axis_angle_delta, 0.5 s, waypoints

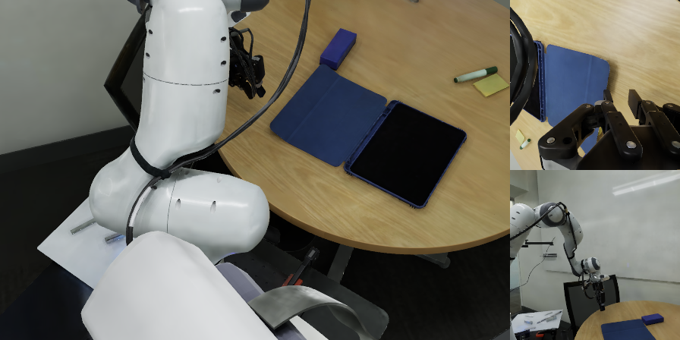R 482 201 61, 7 -55 -84, -13 82 -55, 27. Camera -333 -362 1120, 48 34 -81, 57 -82 0

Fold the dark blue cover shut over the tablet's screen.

position: 7.5 -1.9 -3.2; rotation: -0.67 -0.28 -0.69 9.5; gripper: 2.7
